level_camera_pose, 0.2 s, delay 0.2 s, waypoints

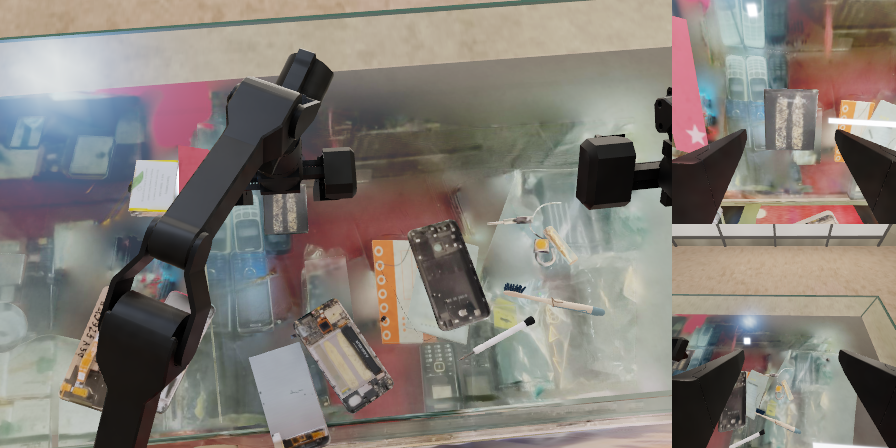R 305 621 381, -10 63 77, 99 1 12, 86. L -71 873 446, -2 99 11, 100 1 7, 80. Camera 920, 0 91 42, 100 0 0
R576655345490563577599501512086 L482718362498599511600501507080

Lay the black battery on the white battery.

L483725362497599513600502507080
